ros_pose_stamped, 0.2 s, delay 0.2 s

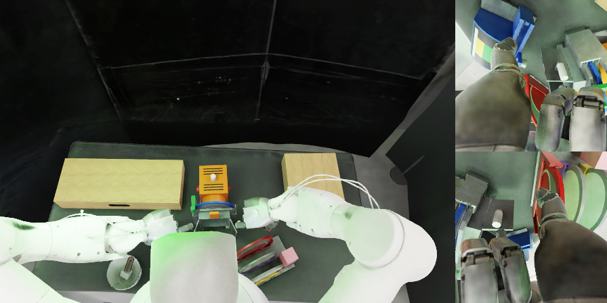R 354 -141 170, 17 -3 -98, -18 -98 0, 69, tips -57 -56 200, -56 -139 200, -26 -78 97, -6 -80 91, 13 -86 80. L 317 127 161, 24 -3 -97, 58 -80 17, 92, tips -60 47 196, -61 156 195, -25 78 97, -4 81 92, 15 85 82. Camera 48 -43 1220, 48 0 -88, 4 -100 2
right_pose: {position: {x: 0.3541, y: -0.1414, z: 0.1703}, orientation: {x: 0.992, y: -0.088, z: 0.088, w: 0.010}}
right_gripper: {position: 0.0691}
right_thumb: {thumb_x: -0.0573, thumb_y: -0.0558, thumb_z: 0.2005}
right_index: {index_x: -0.0556, index_y: -0.1389, index_z: 0.2003}
right_middle: {middle_x: -0.0256, middle_y: -0.0775, middle_z: 0.0966}
right_ring: {ring_x: -0.0056, ring_y: -0.0804, ring_z: 0.0905}
right_little: {little_x: 0.0129, little_y: -0.0865, little_z: 0.0804}
left_pose: {position: {x: 0.3174, y: 0.1266, z: 0.1614}, orientation: {x: 0.942, y: 0.312, z: 0.108, w: 0.054}}
left_gripper: {position: 0.0925}
left_thumb: {thumb_x: -0.0601, thumb_y: 0.0469, thumb_z: 0.1960}
left_index: {index_x: -0.0613, index_y: 0.1555, index_z: 0.1954}
left_middle: {middle_x: -0.0247, middle_y: 0.0783, middle_z: 0.0973}
left_ring: {ring_x: -0.0038, ring_y: 0.0806, ring_z: 0.0925}
left_little: {little_x: 0.0148, little_y: 0.0855, little_z: 0.0818}

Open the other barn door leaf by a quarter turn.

right_pose: {position: {x: 0.3540, y: -0.1414, z: 0.1704}, orientation: {x: 0.992, y: -0.087, z: 0.088, w: 0.009}}
right_gripper: {position: 0.0709}
right_thumb: {thumb_x: -0.0572, thumb_y: -0.0563, thumb_z: 0.2005}
right_index: {index_x: -0.0555, index_y: -0.1385, index_z: 0.2004}
left_pose: {position: {x: 0.3176, y: 0.1540, z: 0.1749}, orientation: {x: 0.943, y: 0.312, z: 0.107, w: 0.053}}
left_gripper: {position: 0.0950}
left_thumb: {thumb_x: -0.0599, thumb_y: 0.0474, thumb_z: 0.1961}
left_index: {index_x: -0.0612, index_y: 0.1554, index_z: 0.1955}
left_middle: {middle_x: -0.0247, middle_y: 0.0784, middle_z: 0.0973}
